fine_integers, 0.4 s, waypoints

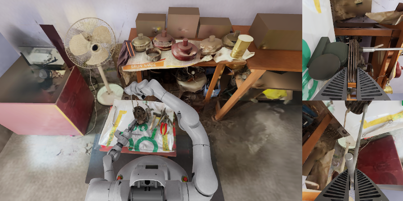R 731 205 407, 56 53 -63, -77 61 -17, 11. L 606 149 126, 89 -45 0, 0 0 100, 23. Camera -93 -32 1290, 63 3 -78, 1 -100 -3
73069,20509,40706,-10659,20054,2902,1089,60583,14893,12570,13971,8536,8586,2304

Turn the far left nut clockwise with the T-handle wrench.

73802,19384,39980,-5125,22566,4497,0,60586,14890,12571,13992,8518,8597,0
